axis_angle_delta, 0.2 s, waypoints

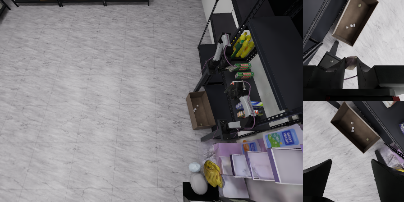R 14 -82 198, 24 49 -84, 73 -66 -17, 86. L -6 201 181, 19 -46 -87, -80 -58 14, 23. Camera -775 -710 1487, 0 40 -92, 100 -1 0

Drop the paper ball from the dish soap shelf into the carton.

right position: -0.2 -0.2 -1.2; rotation: -0.97 -0.23 -0.03 2.1; gripper: 8.7
left position: -1.2 -1.8 1.7; rotation: -0.95 0.31 -0.01 4.5; gripper: 1.7
